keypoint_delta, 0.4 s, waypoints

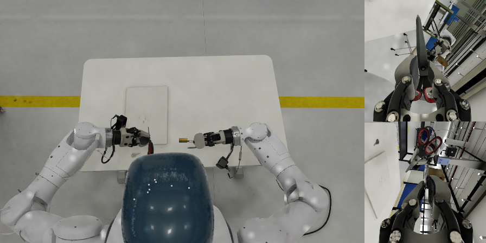R 73 1087 337, -99 3 -16, -1 -99 -17, 6. L -123 1124 368, 92 37 14, 26 -83 49, 17. Camera 1306, 2 93 36, 100 -2 0

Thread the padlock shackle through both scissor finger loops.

R500501499500493500500505502 L531521499501501484514467491
